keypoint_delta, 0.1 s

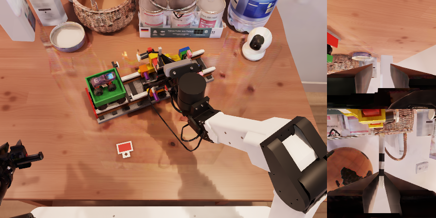R 11 604 458, -40 11 91, -91 -8 -40, 7. L -349 634 210, -18 59 79, -97 0 -23, 28. Camera 784, 3 90 44, 100 -3 0

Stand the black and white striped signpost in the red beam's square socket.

R497510507496473499509477505 L500500500504500501496500499
